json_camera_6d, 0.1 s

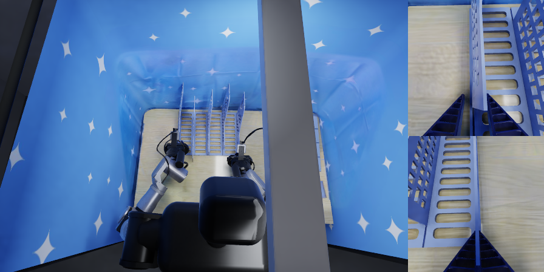R 180 88 1327, 1 -46 89, 100 2 0, 3. L -137 30 1343, 1 -45 89, 100 2 0, 31. Camera 1318, 1 -31 -95
{"right": {"position": [0.180, 0.088, 1.327], "rotation": [0.020, -0.889, -0.458, 1.000, 0.021, 0.003], "gripper": 0.003}, "left": {"position": [-0.137, 0.030, 1.343], "rotation": [0.021, -0.894, -0.448, 1.000, 0.022, 0.005], "gripper": 0.031}}

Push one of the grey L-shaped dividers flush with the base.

{"right": {"position": [0.179, 0.084, 1.329], "rotation": [0.023, -0.891, -0.454, 1.000, 0.023, 0.005], "gripper": 0.000}, "left": {"position": [-0.138, 0.024, 1.344], "rotation": [0.023, -0.893, -0.449, 1.000, 0.022, 0.008], "gripper": 0.030}}
